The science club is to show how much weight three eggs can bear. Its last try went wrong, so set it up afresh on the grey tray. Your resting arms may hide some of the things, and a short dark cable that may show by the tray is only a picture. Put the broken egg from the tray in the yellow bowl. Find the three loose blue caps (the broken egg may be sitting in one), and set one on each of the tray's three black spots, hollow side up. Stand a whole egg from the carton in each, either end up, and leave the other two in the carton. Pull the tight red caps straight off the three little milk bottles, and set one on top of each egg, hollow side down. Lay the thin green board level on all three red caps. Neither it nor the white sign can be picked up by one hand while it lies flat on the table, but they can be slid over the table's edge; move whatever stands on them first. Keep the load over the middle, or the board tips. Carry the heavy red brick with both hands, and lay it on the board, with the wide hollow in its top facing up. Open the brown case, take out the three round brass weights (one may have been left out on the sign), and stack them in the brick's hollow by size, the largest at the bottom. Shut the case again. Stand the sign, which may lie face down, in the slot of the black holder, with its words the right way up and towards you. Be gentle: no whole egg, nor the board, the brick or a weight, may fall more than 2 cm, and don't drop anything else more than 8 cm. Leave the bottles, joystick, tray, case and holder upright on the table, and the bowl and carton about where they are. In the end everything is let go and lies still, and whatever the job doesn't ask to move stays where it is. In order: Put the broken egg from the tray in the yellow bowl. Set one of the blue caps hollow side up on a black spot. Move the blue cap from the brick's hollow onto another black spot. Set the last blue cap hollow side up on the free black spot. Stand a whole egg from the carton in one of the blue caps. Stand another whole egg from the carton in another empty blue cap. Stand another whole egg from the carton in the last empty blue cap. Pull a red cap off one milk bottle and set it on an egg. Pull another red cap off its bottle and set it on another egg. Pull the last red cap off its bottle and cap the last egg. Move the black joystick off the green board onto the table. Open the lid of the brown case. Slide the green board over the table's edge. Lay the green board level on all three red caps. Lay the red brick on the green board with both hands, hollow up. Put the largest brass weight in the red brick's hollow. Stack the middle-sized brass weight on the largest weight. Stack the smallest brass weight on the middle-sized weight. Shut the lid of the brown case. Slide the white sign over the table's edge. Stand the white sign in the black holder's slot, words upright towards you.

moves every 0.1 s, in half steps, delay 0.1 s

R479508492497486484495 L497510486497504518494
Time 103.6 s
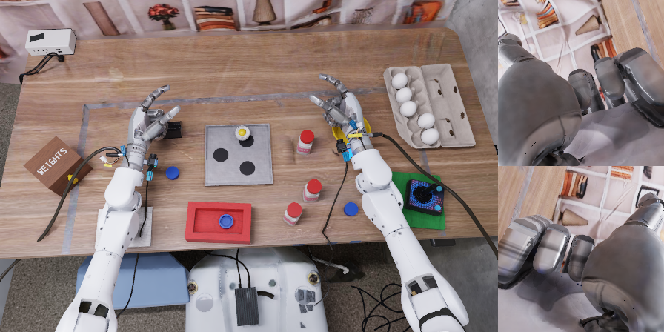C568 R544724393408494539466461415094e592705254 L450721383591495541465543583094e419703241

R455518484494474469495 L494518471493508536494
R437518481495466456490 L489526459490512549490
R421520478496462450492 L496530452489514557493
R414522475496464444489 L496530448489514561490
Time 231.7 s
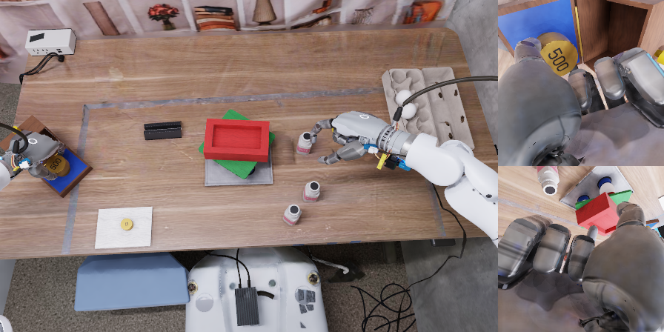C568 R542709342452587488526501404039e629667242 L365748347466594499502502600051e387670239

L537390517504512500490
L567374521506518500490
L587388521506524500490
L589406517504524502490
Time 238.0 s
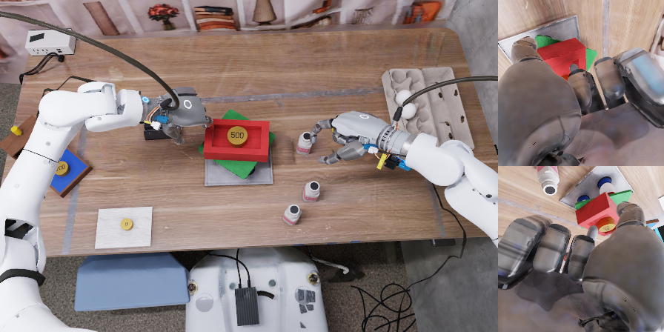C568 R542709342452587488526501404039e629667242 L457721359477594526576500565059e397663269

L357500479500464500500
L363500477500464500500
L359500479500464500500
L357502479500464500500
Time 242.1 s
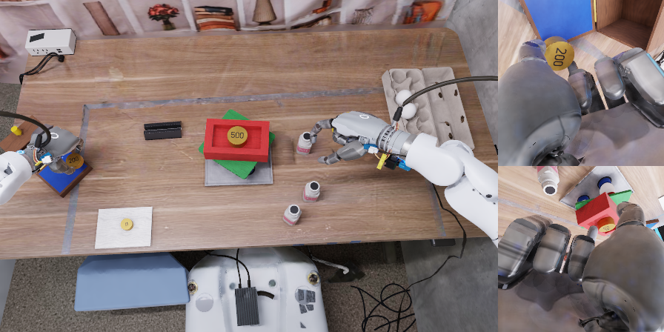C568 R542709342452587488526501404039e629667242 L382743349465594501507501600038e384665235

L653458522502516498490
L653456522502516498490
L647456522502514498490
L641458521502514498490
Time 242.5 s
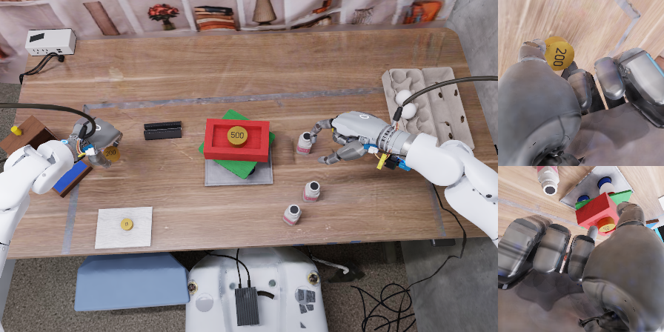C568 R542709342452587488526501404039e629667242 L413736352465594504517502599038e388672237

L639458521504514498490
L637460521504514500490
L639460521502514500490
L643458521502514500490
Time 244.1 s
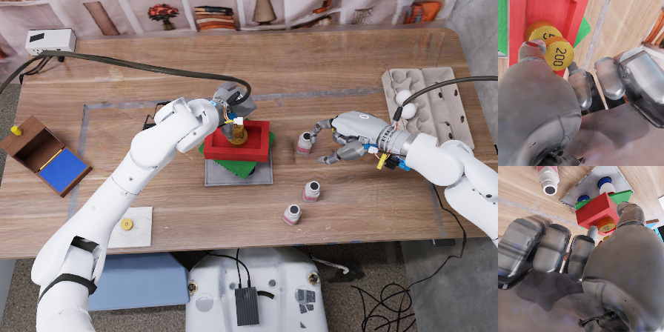C568 R542709342452587488526501404039e629667242 L490717362468594514542501591038e416684272

L502496502
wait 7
L504522496
L509546493
L505552488
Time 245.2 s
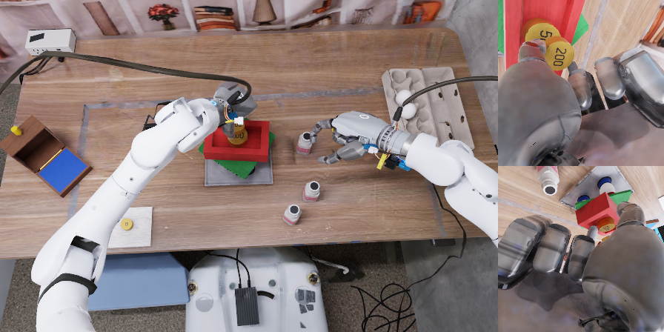C568 R542709342452587488526501404039e629667242 L491719362468594516542499591038e416685271

L501542490
L498520498498500500521
L496510498498500500521
L498506498500500500513
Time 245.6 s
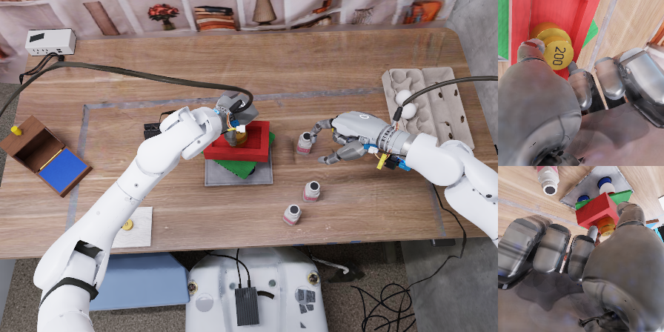C568 R542709342452587488526501404039e629667242 L492724361469594515542500591047e416686269

L496506498
L496506496
L496506496
L496506498
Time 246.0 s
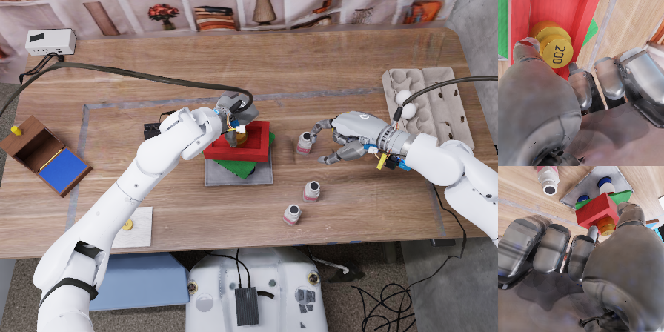C568 R542709342452587488526501404039e629667242 L492724362469594515542499591053e416686269

L494508498
L494508498
L496508498
L496508498
L496508498
L496508498
L496506498
L496506496
L498504496
L498504498
hold
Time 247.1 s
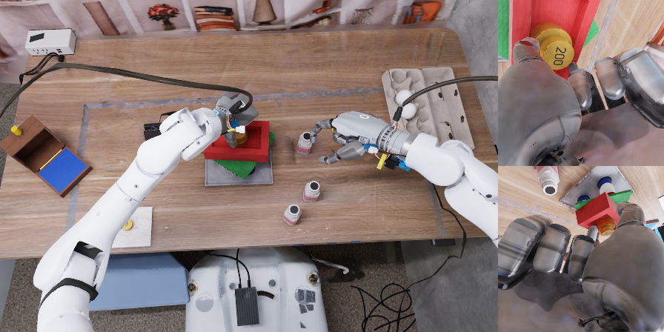C568 R542709342452587488526501404039e629667242 L492724361469594515542499591053e416686269

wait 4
L498470500
L498440502
L471440486502496500500
L441462465502492500500
L409492439500490500500
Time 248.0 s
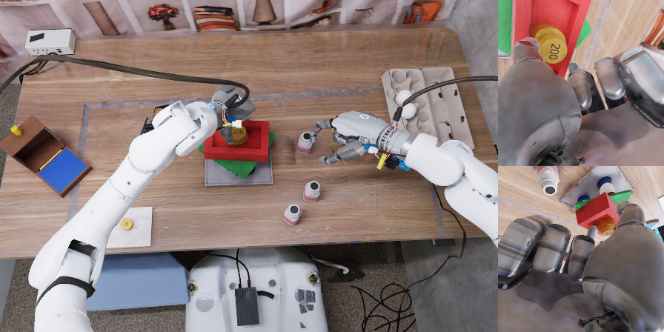C568 R542709342452587488526501404039e629667242 L488716359468594514540500591053e413684268

L399498426500488498500e409482407
L388500419500486498496e402466390
L384498415500486500500
L386498415500488500500
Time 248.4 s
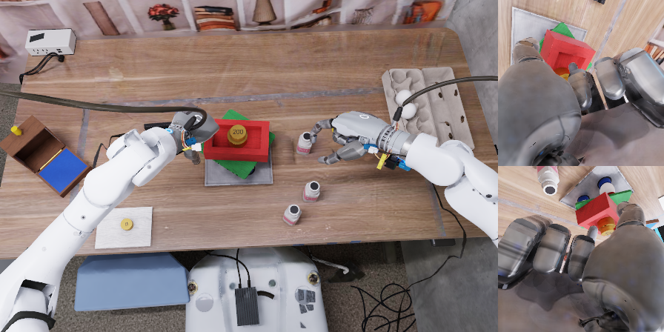C568 R542709342452587488526501404039e629667242 L466716344467594511532501595053e396679250

L390498419502488500500
L392500421502486502500
L392502419500486502500
L399516426498488502500e512516373
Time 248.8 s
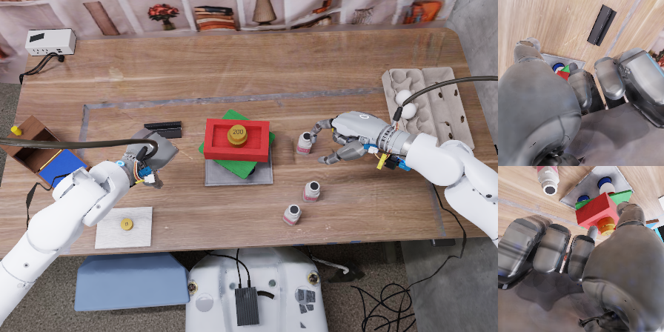C568 R542709342452587488526501404039e629667242 L445716329466594509524499597052e385668224

L403528430498488500500e529542382
L411554439498488500500
L420572446500490500500
L434598449498490498500
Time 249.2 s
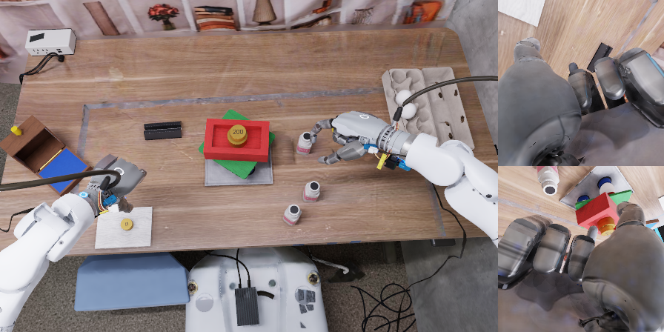C568 R542709342452587488526501404039e629667242 L425725316465593507517499599052e390672201

L443614453496492498500
L461602463496494498500
L472582470
L489542483
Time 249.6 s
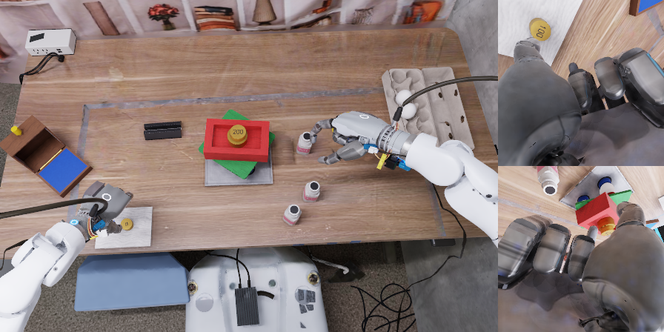C568 R542709342452587488526501404039e629667242 L417742310465594505513500599052e394675192

L497516492
hold
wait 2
L502528500
L502556498
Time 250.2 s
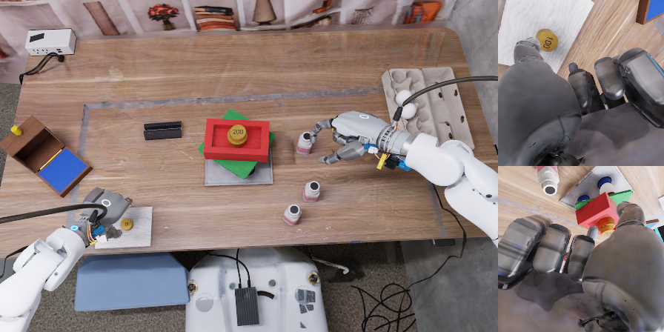C568 R542709342452587488526501404039e629667242 L415746308466594504512500599052e395676191

L504564496
L504554498
L502528502500498500465
L502510502500498500465
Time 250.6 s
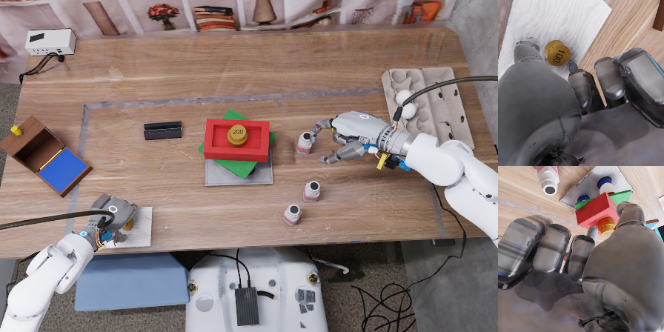C568 R542709342452587488526501404040e629667242 L416757307466594504512501599041e396678191

L500500504502500500490
L500500502500500500490
L500500502500500500490
hold
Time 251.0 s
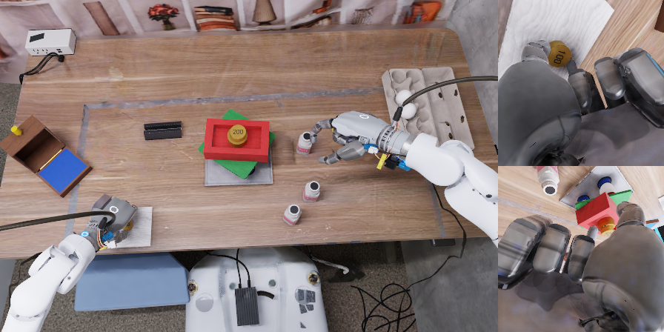C568 R542709342452587488526501404040e629667242 L416758308465594504512500599029e396679192

L504470506
L505440512
L533432537502504500490
L558444551502508500490
L589446567504512500490
